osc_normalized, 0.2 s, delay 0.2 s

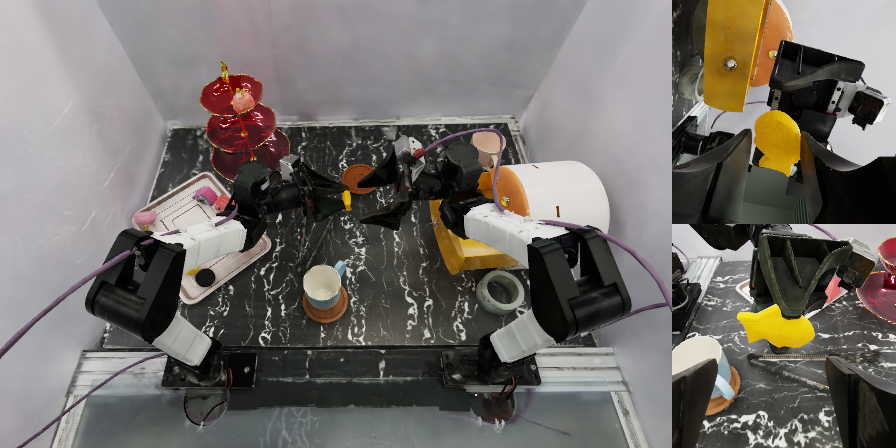R 299 -37 232, -1 100 -1, 100 1 -4, 86. L 315 9 229, 34 -93 -10, 28 0 96, 37. Camera -125 9 848, 51 2 -86, 0 -100 -2

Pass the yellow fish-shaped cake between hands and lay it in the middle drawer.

[0.001, 0.048, 0.001, 0.000, 0.000, 0.000, -0.84, -0.001, -0.004, 0.001, 0.000, 0.000, 0.000, 1.00]
